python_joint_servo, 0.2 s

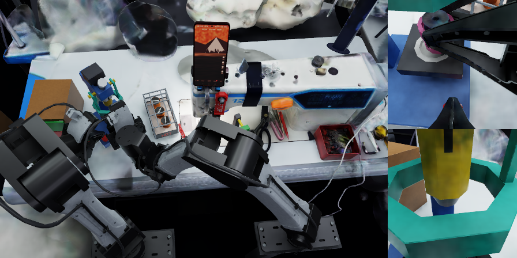R joints 61 134 71 51 31 6, 355 257 84, 86 49 -18, 49 -87 1, 30. L joints 42 105 53 -37 55 88, 309 303 57, 56 -60 -58, -73 -68 0, 0. Camera -105 65 826, 47 -4 -88, -8 -100 0
right.servo_j([1.070, 2.334, 1.237, 0.885, 0.545, 0.104])
right.gripper.move(0.030)
left.servo_j([0.730, 1.832, 0.932, -0.646, 0.956, 1.542])
left.gripper.move(0.000)

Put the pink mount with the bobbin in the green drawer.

right.servo_j([1.073, 2.324, 1.217, 0.909, 0.542, 0.099])
right.gripper.move(0.025)
left.servo_j([0.747, 1.813, 0.931, -0.705, 0.949, 1.575])
